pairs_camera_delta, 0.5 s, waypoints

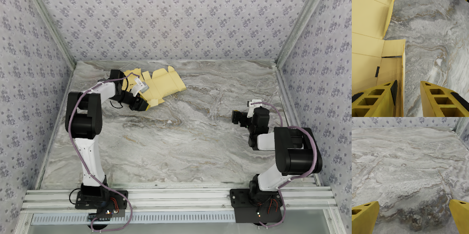R 333 -21 1050, 5 -49 87, 100 3 -4, 93. L -138 -59 1072, 75 24 61, 44 50 -74, 29. Camera 942, 0 -52 -86

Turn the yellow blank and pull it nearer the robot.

L: position x=-1 y=-5 z=+0 rotation rx=+2.2 ry=-0.5 rz=-0.8 grip=-11
